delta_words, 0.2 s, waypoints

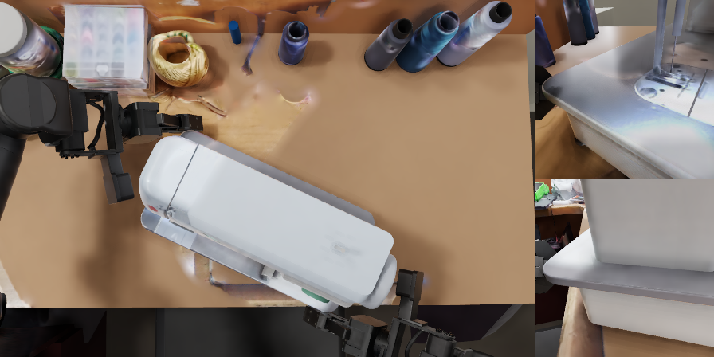R 110 797 -190, -79 57 22, 55 82 -15, 0. L -101 800 146, 82 57 11, -56 82 -7, 0. Camera 854, 4 100 6, 100 -4 0

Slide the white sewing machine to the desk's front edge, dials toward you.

R right 1 up 1 away 1 tipaway 0 L right 6 up 1 away 2 cw 1
